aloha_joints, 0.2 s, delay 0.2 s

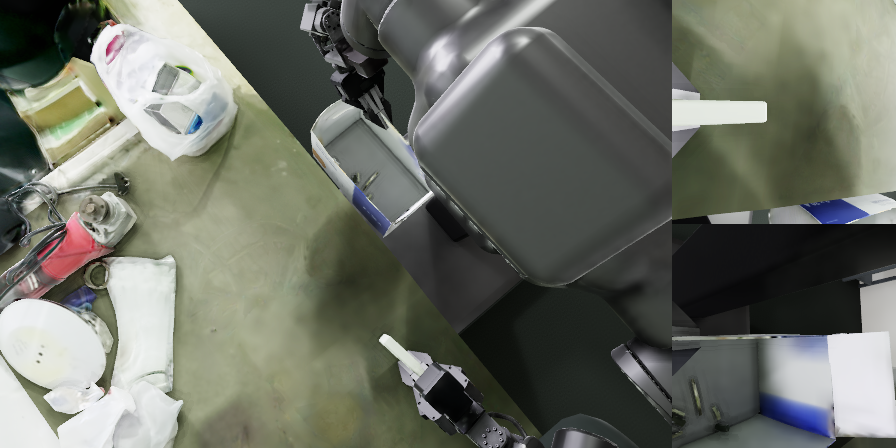R joints 79 -38 -17 -114 12 -36 50, -43 -223 -12, -4 78 -63, 100 0 -5, 3. L joints 20 79 -21 -146 26 34 -24, 205 141 42, 9 -61 -79, -99 -14 0, 14. Camera 237 -16 871, -10 -12 -99, -78 63 0
[0.346, 1.384, -0.368, -2.550, 0.453, 0.600, -0.414, 0.13, 1.386, -0.659, -0.297, -1.995, 0.206, -0.625, 0.880, 0.03]

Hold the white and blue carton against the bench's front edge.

[0.346, 1.384, -0.368, -2.550, 0.454, 0.599, -0.414, 0.00, 1.630, -0.663, -0.584, -2.015, 0.036, -0.777, 0.946, 0.00]
